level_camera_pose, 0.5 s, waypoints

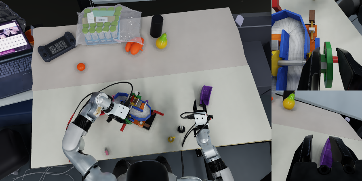R 282 893 284, 2 10 99, 95 -32 2, 24. L -46 880 201, 60 74 -30, -45 0 -90, 21. Camera 1021, -1 93 36, 100 1 0
R571723321502510599595468502024 L489720300560574470455500410021

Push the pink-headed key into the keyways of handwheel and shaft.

R570723321502510599595468502024 L484712299562574474451511414028
